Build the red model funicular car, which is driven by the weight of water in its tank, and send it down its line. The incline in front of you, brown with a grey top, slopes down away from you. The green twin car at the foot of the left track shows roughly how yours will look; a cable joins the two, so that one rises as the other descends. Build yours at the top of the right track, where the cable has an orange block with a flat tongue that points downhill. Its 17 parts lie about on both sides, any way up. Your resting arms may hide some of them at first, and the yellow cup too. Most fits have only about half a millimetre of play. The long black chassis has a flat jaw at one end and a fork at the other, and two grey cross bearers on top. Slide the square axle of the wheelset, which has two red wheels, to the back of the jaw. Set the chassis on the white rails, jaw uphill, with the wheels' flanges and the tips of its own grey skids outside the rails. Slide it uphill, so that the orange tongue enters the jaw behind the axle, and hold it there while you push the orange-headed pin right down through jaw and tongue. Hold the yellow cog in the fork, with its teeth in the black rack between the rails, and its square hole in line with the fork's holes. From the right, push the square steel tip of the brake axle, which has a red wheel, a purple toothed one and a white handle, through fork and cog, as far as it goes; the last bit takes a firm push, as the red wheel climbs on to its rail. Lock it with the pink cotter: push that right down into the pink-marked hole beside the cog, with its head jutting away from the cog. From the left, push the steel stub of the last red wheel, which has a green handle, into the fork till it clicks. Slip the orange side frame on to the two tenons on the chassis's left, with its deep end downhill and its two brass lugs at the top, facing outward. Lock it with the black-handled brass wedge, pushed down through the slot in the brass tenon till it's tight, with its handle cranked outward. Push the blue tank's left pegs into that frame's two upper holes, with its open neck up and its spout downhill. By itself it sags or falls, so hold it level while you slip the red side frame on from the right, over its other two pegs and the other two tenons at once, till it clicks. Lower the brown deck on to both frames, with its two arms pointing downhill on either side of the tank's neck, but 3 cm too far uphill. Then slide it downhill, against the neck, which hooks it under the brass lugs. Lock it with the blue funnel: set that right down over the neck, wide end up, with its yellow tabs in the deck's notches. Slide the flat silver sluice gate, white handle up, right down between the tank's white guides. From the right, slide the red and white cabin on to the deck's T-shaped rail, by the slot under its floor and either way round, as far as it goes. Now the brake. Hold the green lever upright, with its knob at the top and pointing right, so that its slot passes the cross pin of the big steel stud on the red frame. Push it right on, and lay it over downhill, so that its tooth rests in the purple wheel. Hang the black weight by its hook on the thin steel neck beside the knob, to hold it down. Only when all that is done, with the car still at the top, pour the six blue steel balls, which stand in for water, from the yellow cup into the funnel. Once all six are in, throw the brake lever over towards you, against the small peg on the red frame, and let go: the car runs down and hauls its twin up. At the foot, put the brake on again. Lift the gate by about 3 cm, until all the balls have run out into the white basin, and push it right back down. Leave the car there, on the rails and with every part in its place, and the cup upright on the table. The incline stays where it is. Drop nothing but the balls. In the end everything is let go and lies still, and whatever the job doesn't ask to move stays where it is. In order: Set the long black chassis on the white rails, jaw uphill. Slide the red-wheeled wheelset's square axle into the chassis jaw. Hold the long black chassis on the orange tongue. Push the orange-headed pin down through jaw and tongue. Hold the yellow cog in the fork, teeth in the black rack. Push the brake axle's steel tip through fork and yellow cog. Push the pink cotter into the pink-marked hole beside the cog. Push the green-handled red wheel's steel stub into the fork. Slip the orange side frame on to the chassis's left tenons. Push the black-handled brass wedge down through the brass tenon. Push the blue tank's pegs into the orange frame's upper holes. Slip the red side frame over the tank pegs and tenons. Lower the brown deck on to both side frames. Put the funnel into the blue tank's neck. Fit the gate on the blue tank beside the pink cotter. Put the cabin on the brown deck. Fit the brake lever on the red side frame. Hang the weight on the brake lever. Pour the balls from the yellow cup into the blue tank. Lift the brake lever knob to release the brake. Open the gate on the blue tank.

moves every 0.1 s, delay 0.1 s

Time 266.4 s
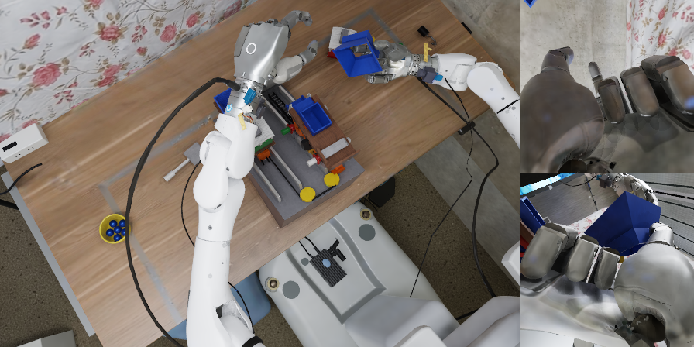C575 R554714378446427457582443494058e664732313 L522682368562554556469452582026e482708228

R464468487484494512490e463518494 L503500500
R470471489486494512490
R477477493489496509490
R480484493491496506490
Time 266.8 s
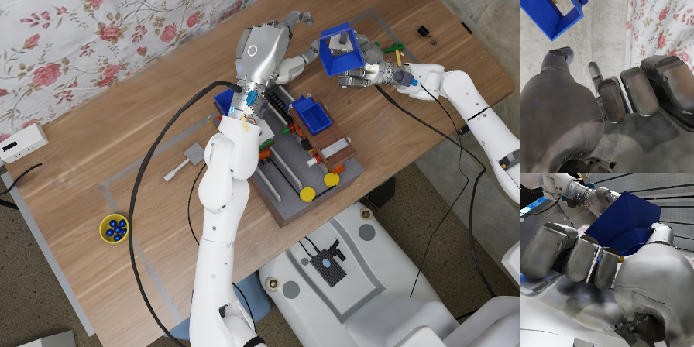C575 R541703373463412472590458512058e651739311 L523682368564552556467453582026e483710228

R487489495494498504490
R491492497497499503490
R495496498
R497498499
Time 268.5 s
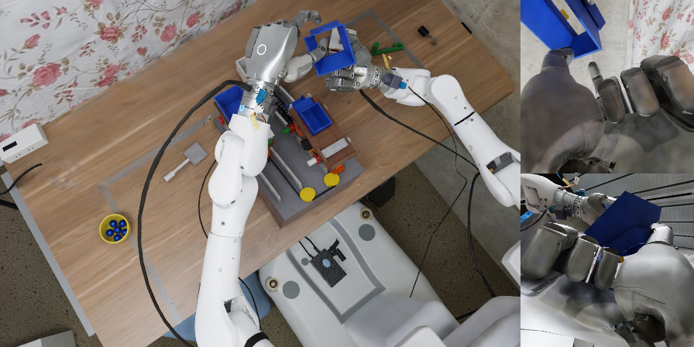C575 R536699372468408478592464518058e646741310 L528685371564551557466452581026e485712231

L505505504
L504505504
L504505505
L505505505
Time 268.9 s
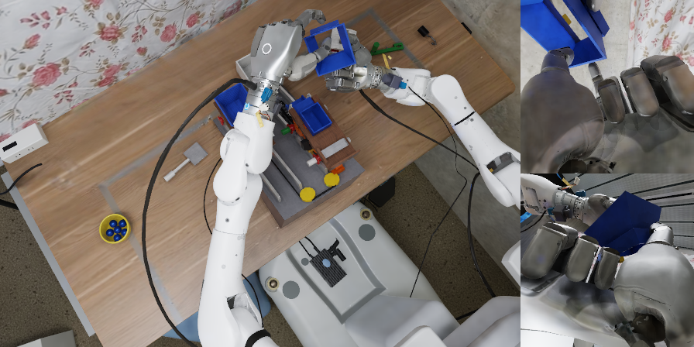C575 R536699372468408478592464518058e646741310 L530687372564551557466452581026e486713232

L503503503499500500486
L502500501499500500486
L501499501500500500485
L502498500500500500490
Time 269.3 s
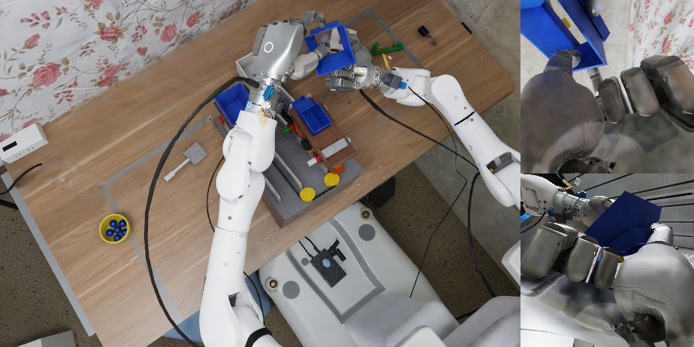C575 R536699372468408478592464518058e646741310 L531687373564551557466453581005e487713233

L502499500
hold
hold
hold
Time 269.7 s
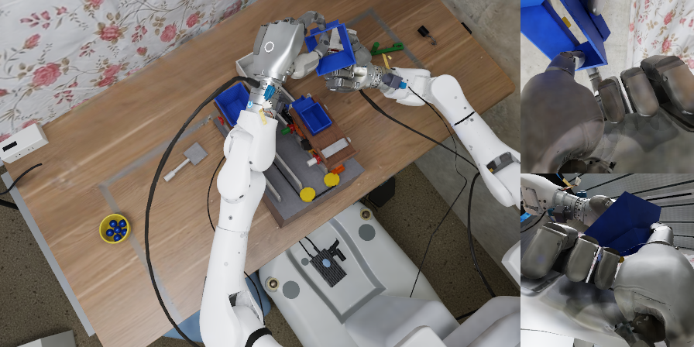C575 R536699372468408478592464518058e646741310 L531687373564551557465453581001e487713233

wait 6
R500500500500500500514
hold
R501505501500500500515
R503509503
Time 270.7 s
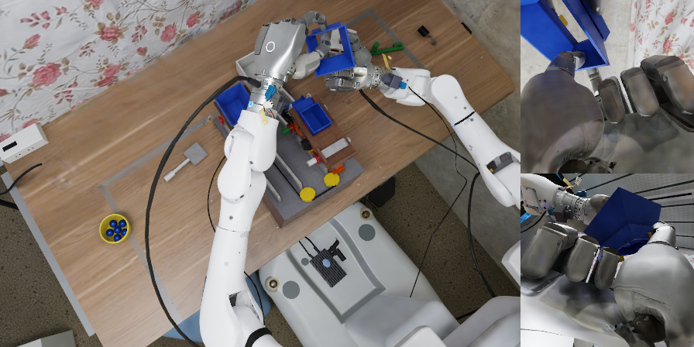C575 R536699372468408478592464518065e646740310 L531687373565551557466453581000e487713233

R507521506 L498500501
R511530508 L498500501
R507522506
R502508503
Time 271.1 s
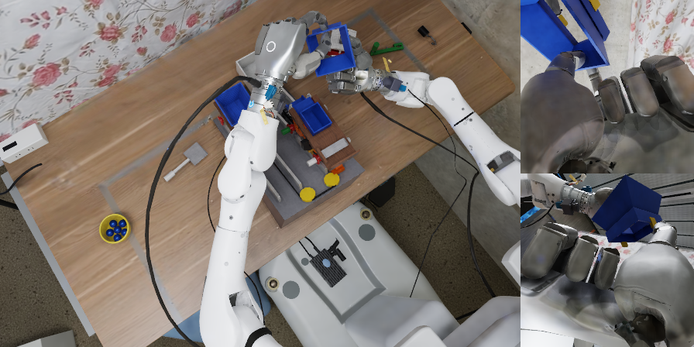C575 R539708374468408478592464518067e647740311 L531687373565551557466453581000e487713233

hold
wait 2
R504499503 L499504499498500500500
R507500505 L499508497495499501500
R514500511 L499517493489497501500
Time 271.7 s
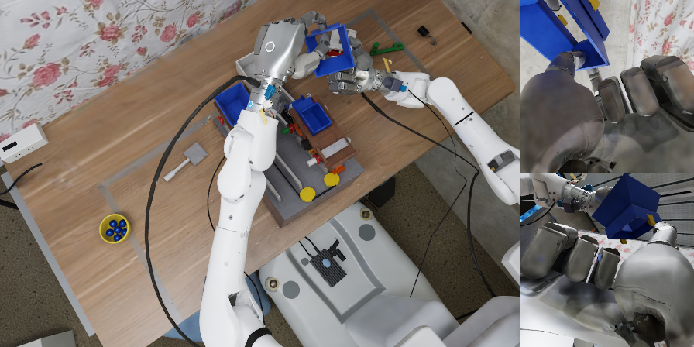C575 R540708375468408478592464518067e647739312 L531689373564553556465455582000e486713232

R520500515 L500523490485496500500
R520499516 L499533486479495500500
R517499513 L499539484474495501500
R511499509 L499541482473494501500
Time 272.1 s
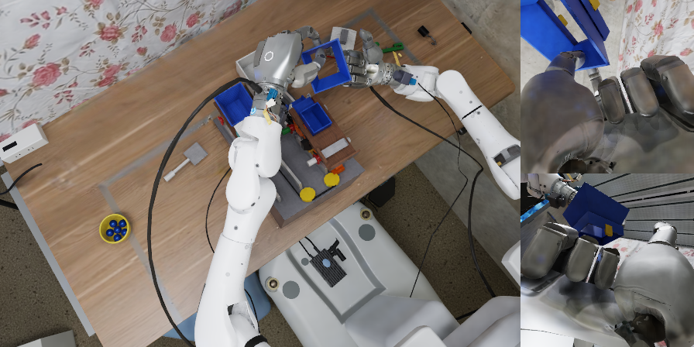C575 R547708380468408478592464518067e650737314 L529703369560568542459482589000e484711229

R507499506 L500539483473494501500
R504499503 L501538484475495501500
R502499502 L501533487477495501500
R501499501 L502527489481496501500
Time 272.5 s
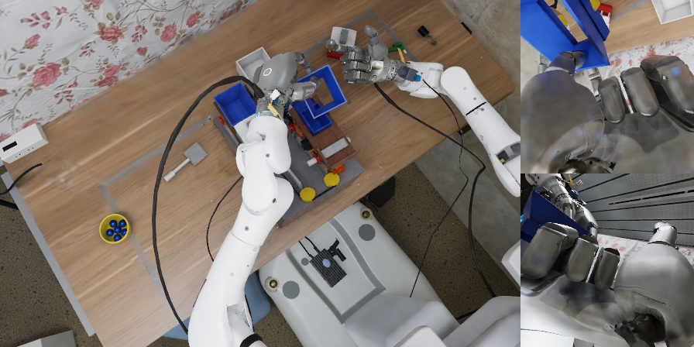C575 R549708381468408478592464518067e650736315 L528718363557579522451511587000e482706231

L502523491483497501500
L501519493487497501500
L500515495489498500500
L501510497493499500500
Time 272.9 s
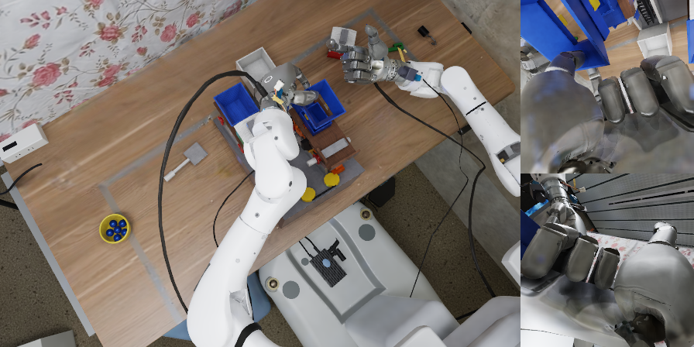C575 R549708381468408478592464518067e650736315 L528728359556583505447531579000e482702237

L500506499496499500500
L500503499
L500502499
hold
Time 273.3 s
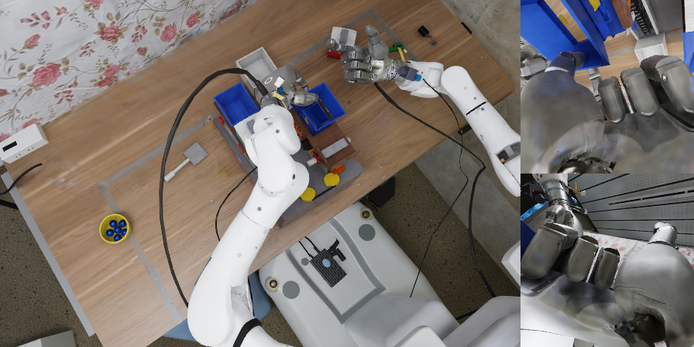C575 R549708381468408478592464518067e650736315 L528729358556583503446534577000e482700239

hold
L500504500499500501500
L500507500
L500506500
L500506500
L500508500499500501500
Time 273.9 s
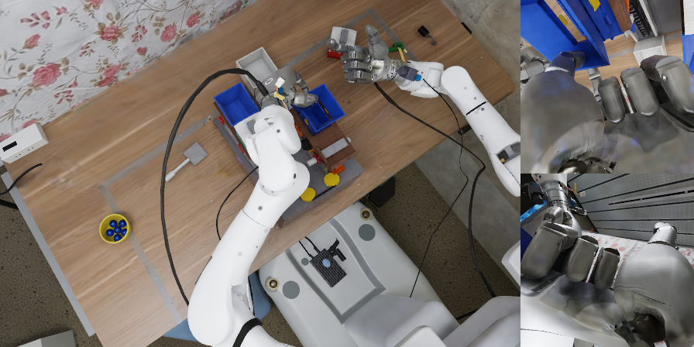C575 R549708381468408478592464518067e650736315 L528731358556583502446534577000e482700239

L500508500
L500504500
hold
hold
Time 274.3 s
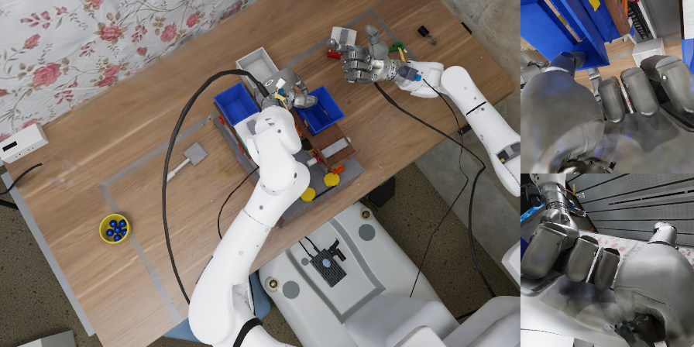C575 R549708381468408478592464518067e650736315 L528733358555584501446534577000e483701239

hold
L499502500
L499505500501499499500
L499507500
L499509499
L500505499
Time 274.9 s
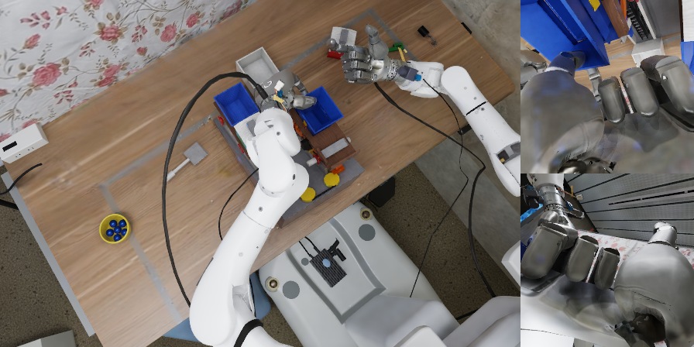C575 R549708381468408478592464518067e650736315 L528734359556583503445534576000e483702238

L499502500
L499501500
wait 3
L500503499
L501506499
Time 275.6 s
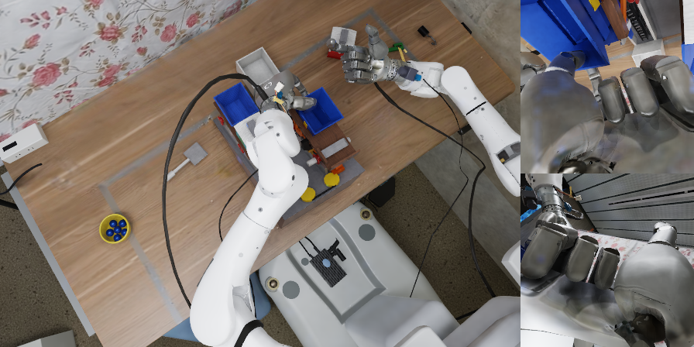C575 R549708381468408478592464518067e650736315 L528735359556583503445534576000e483703238

L501508499
L501508499
L500506499
L500504499
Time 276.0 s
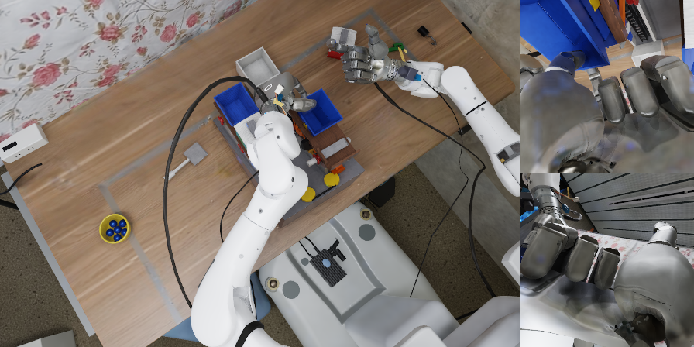C575 R549708381468408478592464518067e650736315 L528737359556583503445534577000e483704237

L500503499
L500503498
L500503498
L500503499
L501502499
L501502499
L501502499
L501502499
L501502499
L501502499
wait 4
L500501499499500500514
L500501499499500500509
L501500500500500500511
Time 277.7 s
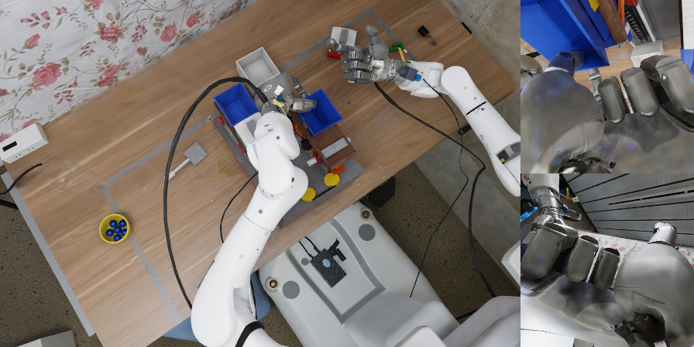C575 R549708381468408478592464518067e650736315 L528739358556583502445535576005e483704237

L499493504502500500506
L495488503502500500507
L491483502502500500505
L484473502
